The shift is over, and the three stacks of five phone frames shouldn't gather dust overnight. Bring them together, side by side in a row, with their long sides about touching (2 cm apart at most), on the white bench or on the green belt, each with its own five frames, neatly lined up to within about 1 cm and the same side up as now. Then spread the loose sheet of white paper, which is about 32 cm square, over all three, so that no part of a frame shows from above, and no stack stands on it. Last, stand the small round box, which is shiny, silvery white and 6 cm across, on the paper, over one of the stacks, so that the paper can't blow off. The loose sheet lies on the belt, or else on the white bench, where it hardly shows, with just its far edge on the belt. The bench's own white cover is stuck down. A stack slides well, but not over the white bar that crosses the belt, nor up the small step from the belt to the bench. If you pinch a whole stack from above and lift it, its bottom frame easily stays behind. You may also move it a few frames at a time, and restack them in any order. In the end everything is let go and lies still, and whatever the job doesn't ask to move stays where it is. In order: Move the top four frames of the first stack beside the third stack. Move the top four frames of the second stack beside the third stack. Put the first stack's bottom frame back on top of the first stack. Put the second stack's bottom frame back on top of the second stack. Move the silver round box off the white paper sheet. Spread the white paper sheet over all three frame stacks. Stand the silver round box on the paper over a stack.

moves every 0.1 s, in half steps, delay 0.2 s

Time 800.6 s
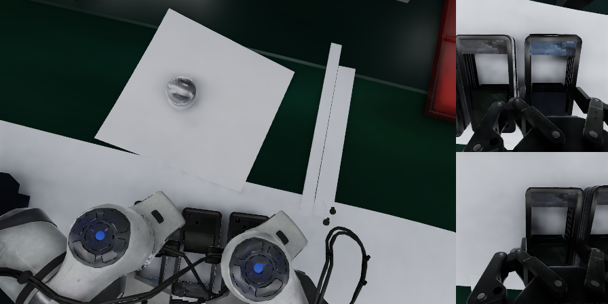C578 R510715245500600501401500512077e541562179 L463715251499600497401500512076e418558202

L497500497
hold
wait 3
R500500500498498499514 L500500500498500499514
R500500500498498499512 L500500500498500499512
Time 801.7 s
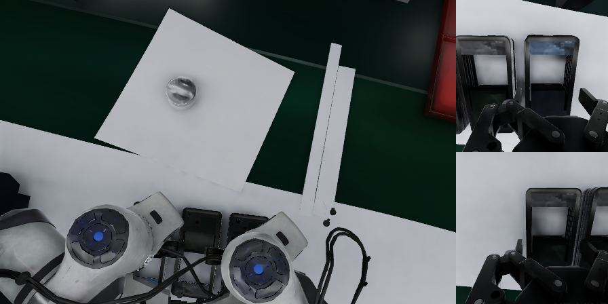C578 R510715245501600500401501512088e541562179 L463715251499600497401499512088e417558202

R499500504
R498500506
R499500504
hold
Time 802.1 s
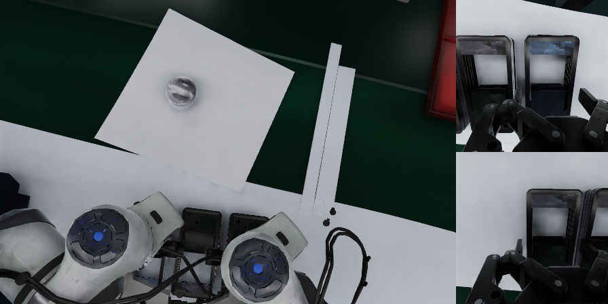C578 R510715245501600500401501512088e541562179 L463715251499600497401499512088e417558202

hold
R499488502 L502486501
R498474499 L502472501
R498462499 L502460501
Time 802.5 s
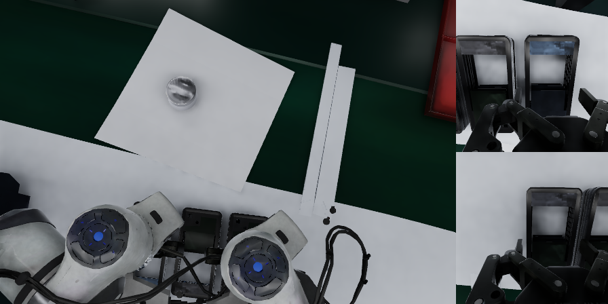C578 R510715245501600500401501511088e541561178 L463715250499600496401499512088e417558201

R498454499 L504454501
R503460526501506502495 L509462526501502498500
R506468554501512504495 L513476548501506498500
R509478572501514504495 L516490564499508498500
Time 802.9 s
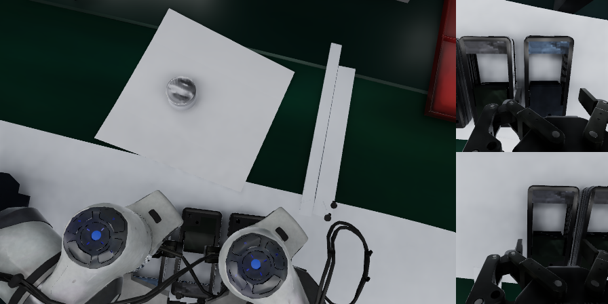C578 R510710246502600500401502510088e542560176 L462709251498600497401498512088e414557198

R511492587498516506493 L516500578499510498500
R509504593496516505493 L515508586498510499500
R507516594496516505493 L514518590498510501500
R505526600494516505492 L515526593497510503500
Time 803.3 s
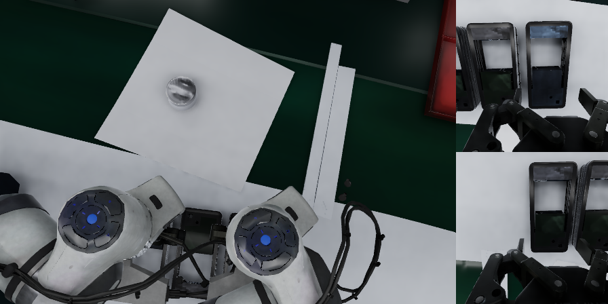C578 R513704257502600502401502516077e543560177 L465705259500600499401500516088e413557198

R504530602494516505493 L517530595497510503500
R504530602495516503493 L517530595497510503500
R506528604497516503492 L514530596497510503500
R506528604497518503492 L514530596497512503500
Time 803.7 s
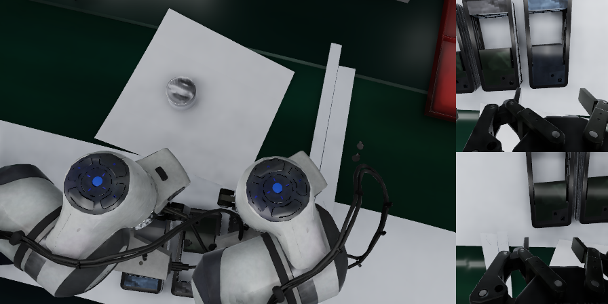C578 R516704271501600501402501522069e543564184 L467704270500600499402501520088e416558203

R506526602497518503493 L513530594497512503500
R506526602497520503492 L514530596497512503500
R506528604497520503493 L514530596498512501500
R504528602497520503493 L514532596498512501500
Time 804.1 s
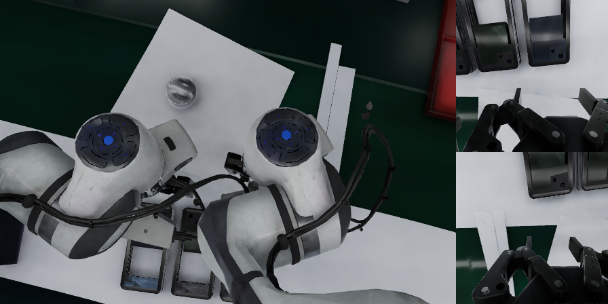C578 R518704285501600501404501527062e543568193 L469703281500600499403500524088e419561210

R504530604497520503491 L514532596498512501500
R503534606497520503491 L514534598497512503500
R501534599497520503491 L515534595497510503500
R498550583497518503500 L515536601497512503500
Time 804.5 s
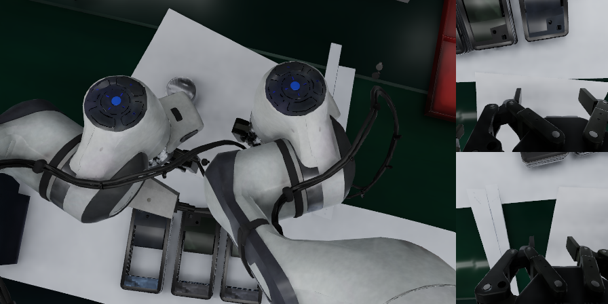C578 R521704299502600501406501533046e543574201 L471703293500600500404500529088e421563216

R495566565497516503500 L517536608498512501500
R490568545497514503500 L513538594498512501500
R489580528497512503500 L514538598498512501500
R488588517497510503500 L515540601498512501500
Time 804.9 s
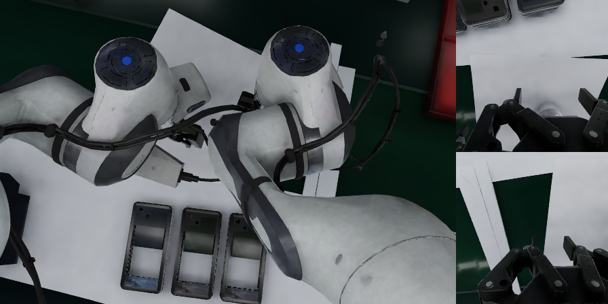C578 R523707309502600501407501537046e543581208 L473702305500600500406500533088e424567223

R488580511499508504500 L514538590498510501500
R488566513501508504500 L513540588498510501500
R488552513503508503500 L511542579497510503500
R488540511503508503500 L509542572497510503500
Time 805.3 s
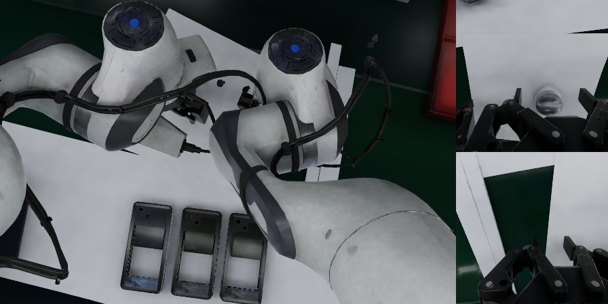C578 R523716310502600499408502538046e543585212 L475702316500600501407500537088e426571229

R490534512503508503500 L509542566498508501500
R491530510501508502500 L506544554498506501500
R491532510501508502500 L503548545498506501500
R489534509501508502500 L501552536498506501500
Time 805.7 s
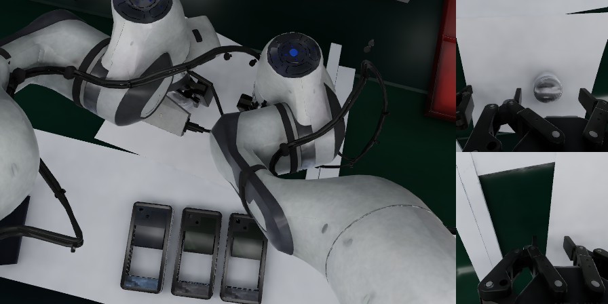C578 R522717310501600499408502538046e542587214 L476702323500600501408500539088e428575233

R489536509501508502500 L501556532498506501500
R489536509501508502500 L501556532498504501500
R489536509501508502500 L501558532
R489536509501508502500 L501558532498504501500
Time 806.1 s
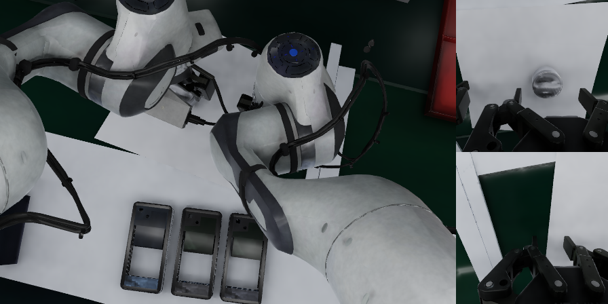C578 R523718310501600499408502538046e542587214 L477703326500600501409499540088e428577235

R489534509503508503500 L499554529
R489534509503508503500 L499548525
R489532509503508503500 L498544520
R489530507501508502500 L499542518
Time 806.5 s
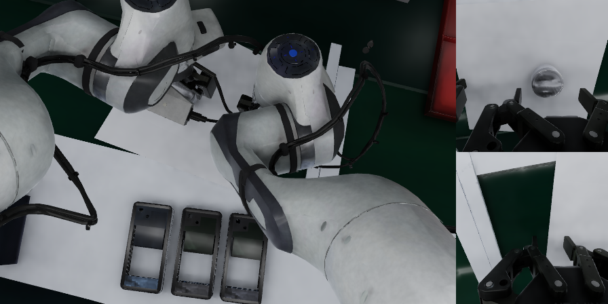C578 R522719310501600499408502538046e542587214 L477705328500600501409499541088e429579237

R489530507501508502500 L497540518
R489530507501508502500 L497540516
R489528507501506502500 L498540514
R492520506 L500534508
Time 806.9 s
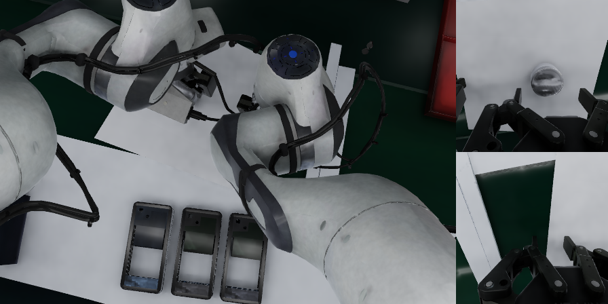C578 R522720310501600499408501539046e542588215 L477706329499600501409499541088e430580238

R494510505 L503522503
R497500503 L506508500
R499494502 L506496500
R502492499 L502490499
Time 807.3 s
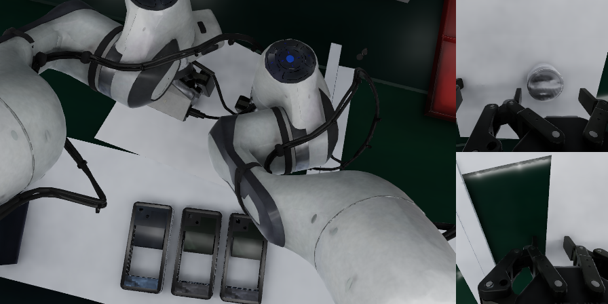C578 R521723311500600500409500541046e541590216 L476712330499600499409499542088e430583241

R503494497 L499492498
R502496494 L497494495
R502496494 L495494494
R502496494 L495494494
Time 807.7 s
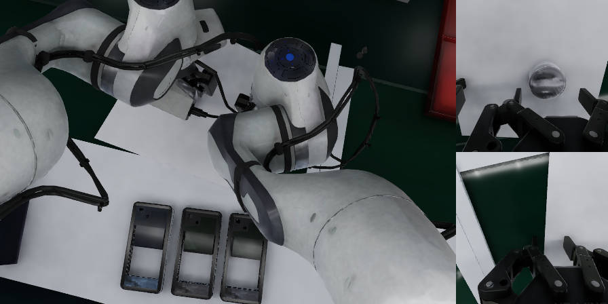C578 R521723312500600500409500541046e541590216 L477711331499600500409499542088e430583241

R502496494 L496494493
R502496494 L498494493
R502496494 L498496493
R502496494 L496498493
R502496494 L496500493
R502496494 L496500493
R502498494 L497500495
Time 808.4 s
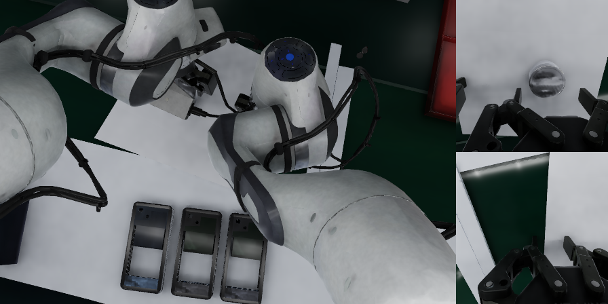C578 R521723312500600500409500541046e541590216 L477711330499600500409499542088e430583241

R502498494
R501500496
hold
hold
